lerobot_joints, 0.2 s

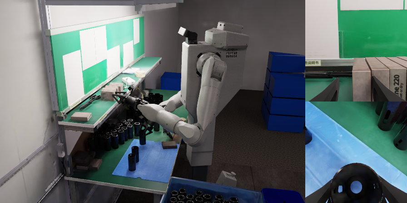R joints 3 -33 45 115 -43 -38 -34, 424 -30 109, 66 28 -70, 39 -92 -1, 47. L joints 22 34 -50 -112 27 -8 -34, 604 11 436, 89 -32 33, -34 -94 -1, 43. Camera 557 1793 1029, -11 -93 -34, -99 11 0
{"right_j1.pos": 3.2, "right_j2.pos": -32.6, "right_j3.pos": 44.6, "right_j4.pos": 115.3, "right_j5.pos": -43.4, "right_j6.pos": -37.7, "right_j7.pos": -34.4, "right_grip.pos": 53, "left_j1.pos": 21.8, "left_j2.pos": 33.9, "left_j3.pos": -49.6, "left_j4.pos": -111.7, "left_j5.pos": 27.4, "left_j6.pos": -7.9, "left_j7.pos": -34.1, "left_grip.pos": 48}

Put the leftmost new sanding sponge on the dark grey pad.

{"right_j1.pos": 3.3, "right_j2.pos": -32.5, "right_j3.pos": 44.6, "right_j4.pos": 115.3, "right_j5.pos": -43.2, "right_j6.pos": -37.4, "right_j7.pos": -34.5, "right_grip.pos": 46, "left_j1.pos": 22.0, "left_j2.pos": 34.0, "left_j3.pos": -49.4, "left_j4.pos": -111.5, "left_j5.pos": 27.8, "left_j6.pos": -8.1, "left_j7.pos": -33.7, "left_grip.pos": 48}
